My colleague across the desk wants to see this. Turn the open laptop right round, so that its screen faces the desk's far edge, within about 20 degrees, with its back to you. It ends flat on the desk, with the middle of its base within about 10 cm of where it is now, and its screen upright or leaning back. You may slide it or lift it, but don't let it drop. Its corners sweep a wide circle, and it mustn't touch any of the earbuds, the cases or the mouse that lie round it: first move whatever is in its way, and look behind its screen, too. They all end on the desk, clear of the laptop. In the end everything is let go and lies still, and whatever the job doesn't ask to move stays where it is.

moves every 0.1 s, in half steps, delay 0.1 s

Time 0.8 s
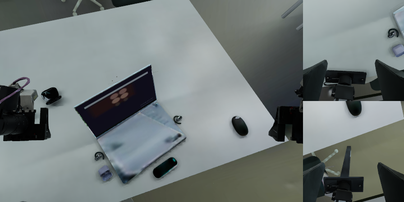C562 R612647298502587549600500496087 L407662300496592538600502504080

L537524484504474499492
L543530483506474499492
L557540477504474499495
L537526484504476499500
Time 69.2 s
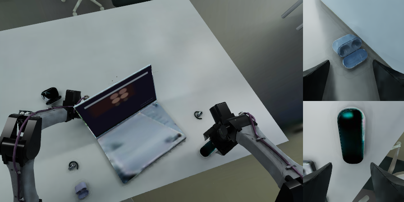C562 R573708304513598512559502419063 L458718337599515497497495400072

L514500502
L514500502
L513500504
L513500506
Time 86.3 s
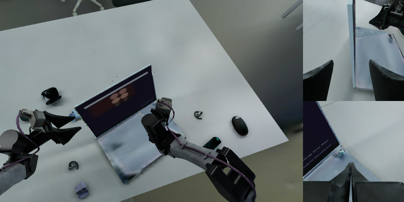C562 R517703348515527595598506482000 L432676318578496562560477423060

R479512515503498492500
R480514513503498492500
R479514515503498494500
R479516515503500494500
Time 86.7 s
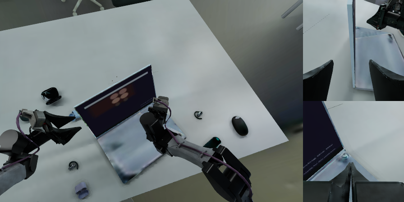C562 R515703350515525596599504483000 L432676318578496562560477423060

R482514511
R487514506
R489512502
R489512502
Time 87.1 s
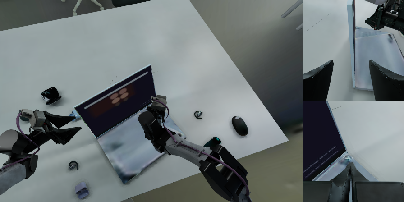C562 R514703352515524596599503483000 L432676318578496562560477423060

R489514502
R489514502
R492514499
R496508499
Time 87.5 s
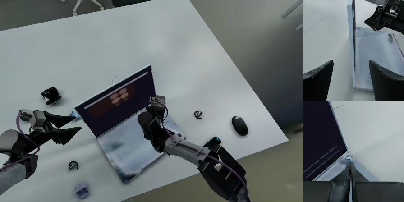C562 R513705352516524596599502483000 L432676318578496562560477423060

hold
R500496502
hold
hold
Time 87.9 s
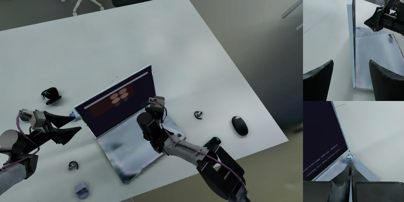C562 R513705352516523596599502483000 L432676318578496562560478423060

hold
R495502507 L516498511500500498490
R491504515 L533498522500500498490
R487508520 L546498538500500498488
R488512522 L550500551498496498493
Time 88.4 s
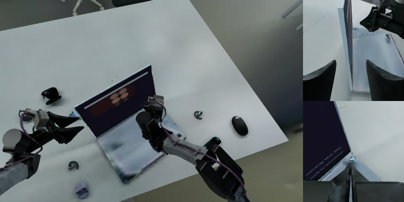C562 R512704353516522596599503483000 L436676318580496560558478421050

R488514522 L548502553498494498491
R490512523 L544500552500494500494
R490512521 L538502549500492500492
R493512519 L535502546500492500494
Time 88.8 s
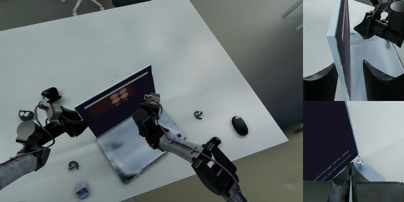C562 R508706356515522596599503483000 L446675324581495558556478420038

R495512519 L530508541498494500494
R497512518 L528510539498494500500
R502510514 L515510529498494500500
R507508509 L507510521498494500500
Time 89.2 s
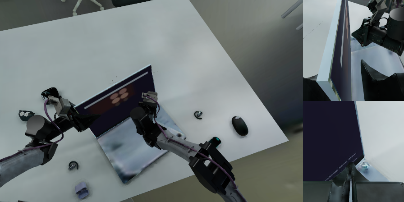C562 R505706359515522596599503484000 L452675329581495558556478420031

R507508507 L497508516
R509508508 L498508514
R509508508 L498510512498496500469
R509508508 L500510512498498500469
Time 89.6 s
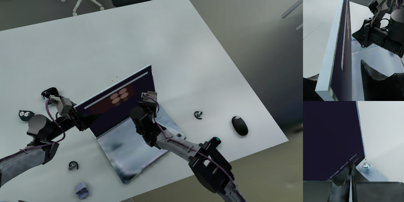C562 R505706359515522596599503484000 L452675330580495560558478421023

R507508507 L501506506498500500487
R501506504 L506506501500502502495
L504506503500502502495
L504504503500502502495
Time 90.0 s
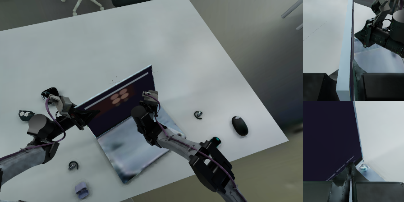C562 R506707360516523596599502483000 L452675331579495561559477422006

R494498501500496502500 L501496506502498500495
R489496502 L498488512504494501495
R485496504501494504500 L495480515504490501495
R483496505501492506500 L493472519506486499495
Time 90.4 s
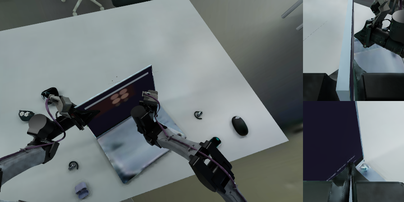C562 R506707360515523596599501484000 L452675331579495561559477422006

R479496507503492509500 L488464522508482499495
R475494506502490511500 L485456528511478498495
R472494510502488511500 L483450532511474496495
R468492511502488512500 L480444533513472496495
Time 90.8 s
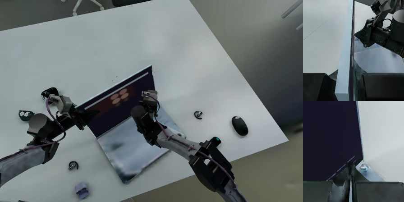C562 R506707360515523596599500484000 L452675331578496562560477423006

R464492510502484512500 L476444533513470496495
R460492512502482514500 L475444530513466494495
R453492514502478514500 L471444526515462494495
R445494515501474516500 L468444523515458492495
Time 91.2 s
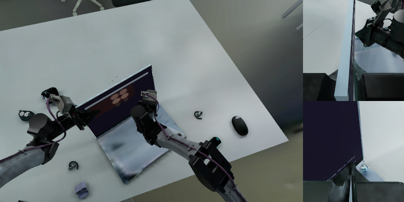C562 R506707360515523596599499485000 L452675331578498563561477424006

R435494515501466516500 L463446516513452492494
R426496516501460516500 L457444513514446490495
R418498515502454514500 L452446510514442490494
R411500512500450512500 L446448505512438490494
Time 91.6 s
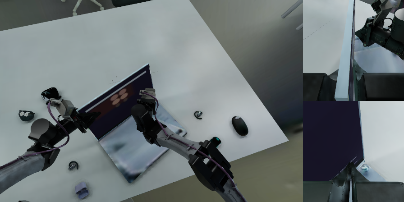C562 R503706362510522597599499489000 L453675329573498569567477429006

R408502507500448510500 L443452503510436489494
R402504502500446510500 L439456500510434489494
R401506498500446510500 L437460500510432488494
R402506494498444510500 L436464495508432487494
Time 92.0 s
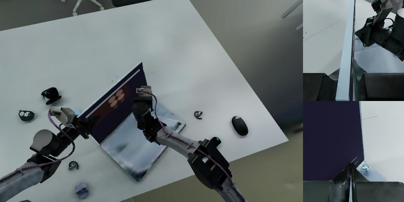C562 R497705365497521598600500503000 L453675325561498579577478440007

R405508488498446510500 L436468495506432487494
R403506484500446510500 L434472495504434487494
R402508478501446508500 L432476495504434487494
R403508474501446508500 L432480493502434488494
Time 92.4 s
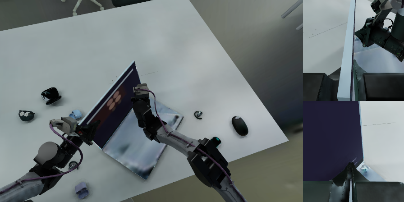C562 R490705367480519596598501520000 L453674319546497589586479454007

R402508467501446508500 L433482491502434488494
R403508464503446509500 L433482489502436488494
R401510459503446509500 L435486487500436488494
R402510453501446506500 L436486485500436486494
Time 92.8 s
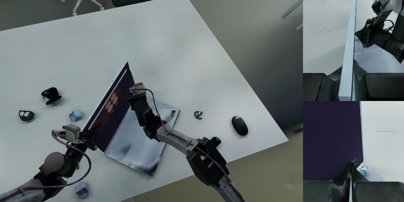C562 R484705367467517593594501533000 L454674315535497594592480466007

R403510449501446506500 L438488484500436486493
R403510447503446507500 L440490484500436486494
R406510446503446507500 L444492485498434486494
R408512442503448507500 L448494481496436485493
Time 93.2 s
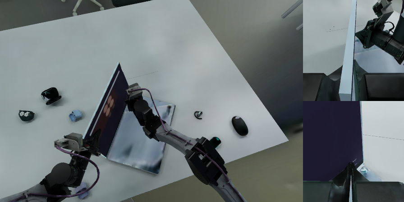C562 R476704366451514586587501549000 L455674309518496598596480481008

R409512438503446507500 L453496480496434487493
R409514436503446507500 L455498476496434487492
R410512432501444506500 L460504475496436489492
R411514426501444506500 L464510474496440489491
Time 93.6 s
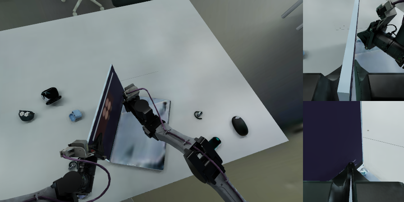C562 R470705365438510578578501562000 L456674305502496600598480498010

R415512425499448506500 L465512476495446491490
R419512424499452504500 L467514478495450491490
R437512439498462502500 L472512487497466491489
R457514452496474499500 L475508492497478493488
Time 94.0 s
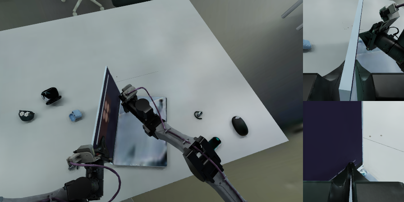C562 R466705363429508570570501571000 L458674302489496599597479510013

R471514467494482499500 L480506497499490494488
R480514474494486497500 L484504497499494494490
R487514482494490497500 L488504498499498494490
R490508486496492499500 L492504499501502494490
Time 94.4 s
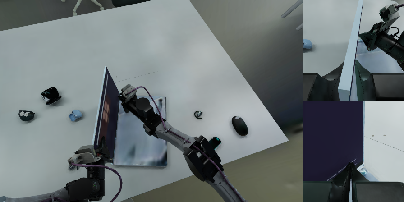C562 R465706362426509567567500574000 L458674302487496599597480512013

R490504488496494499500 L492504499501500492490
R495504493 L494502499501502492490
R498500498498498500500 L496502499499504492490
R502498500 L498502500501506492490
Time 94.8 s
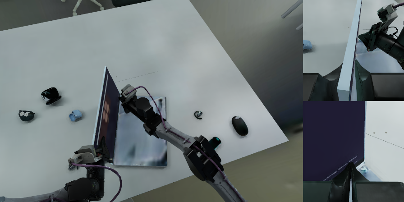C562 R465707362426511566567500575000 L458674302489496599598482510012

R502498502500500500500 L500500500502506490490
R505498505498502500500 L500500500502506490490
R505496505 L498500500502506490490
R505494505 L498500500502504490491
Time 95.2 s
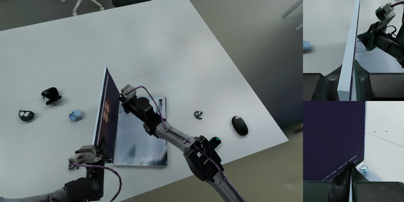C562 R465708362426513566567501575000 L459674302491496599598482508010

R503492505 L498502500500504490491
R501492504 L498502500500502490491
R502490502 L498500500500502488491
R502492502 L496500499500502488492
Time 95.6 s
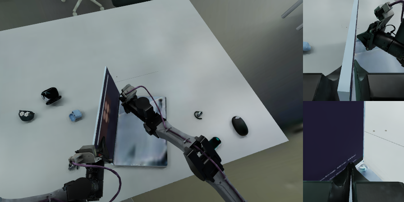C562 R466708362426513566567501574000 L459674302492496600598483507009

R502494502 L496500501500500488492
R502494502 L496500499502500488492
R500494502 L496500499502500490492
R500494500 L496502499501498492492
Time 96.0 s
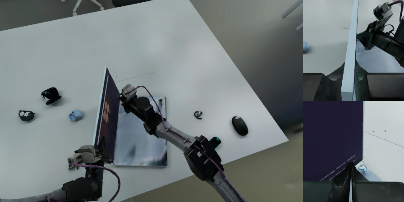C562 R466707362426513566567501574000 L459674302494496600598482505008

R498494500 L498502500499498494492
R498494500 L496502499499498494492
R498494500 L498500500501498494492
R498494500 L498500500501498494492
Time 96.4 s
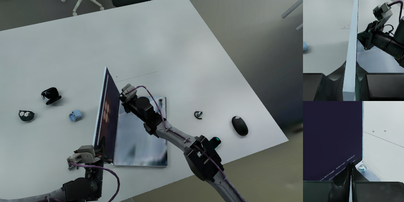C562 R466707363426513566567501574000 L459674302494496600598481505008

R500496500
hold
hold
L498502500499498496540
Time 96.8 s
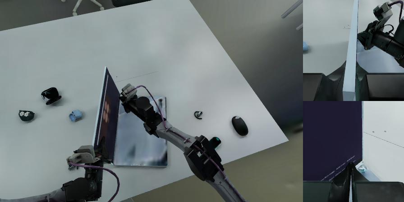C562 R466707363426512566567501574000 L459674302494496600598481505008

L498502500499498496540
L500502500499500506537
L502502500499504518509
L502502500498504522505
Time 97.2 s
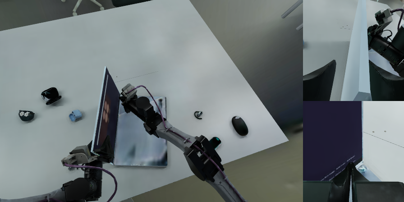C562 R466707363426512566567501574000 L458674302490496599595469508053

L502502500498504522500
L502502500499504520500
L502500500499504516500
L501474496500504512500
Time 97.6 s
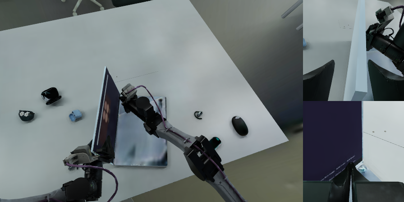C562 R466707363426512566567501574000 L458674302491496600596473508055

L495448491500504510500
L496416489503506507500
L498394489505508505500
L497402491503508509500
